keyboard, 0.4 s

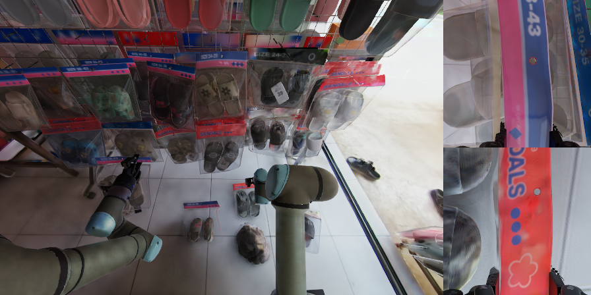R 285 1083 497, 13 96 25, -7 -25 97, 45. L -377 614 402, -2 19 98, 0 -98 19, 38. Camera 1150, 2 79 62, 100 -2 0

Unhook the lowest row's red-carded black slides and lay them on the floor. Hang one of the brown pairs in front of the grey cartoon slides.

R> f4 s1 k1 z20 L> a8 r35 w11 i2 q1 x37
